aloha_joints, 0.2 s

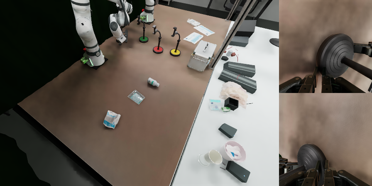R joints 49 11 32 -157 136 155 -84, 3 -134 20, -29 55 -79, 37 -69 -62, 12. L joints -54 37 -45 -131 119 145 135, -83 -49 23, 16 -57 -81, 42 -70 58, 11. Camera 816 -1084 765, -29 49 -82, 85 52 1
[-0.944, 0.640, -0.777, -2.283, 2.079, 2.534, 2.362, 0.13, 0.855, 0.200, 0.557, -2.748, 2.375, 2.698, -1.463, 0.14]

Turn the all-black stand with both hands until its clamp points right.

[-0.950, 0.655, -0.770, -2.263, 2.040, 2.533, 2.384, 0.12, 0.851, 0.209, 0.562, -2.741, 2.333, 2.699, -1.434, 0.12]
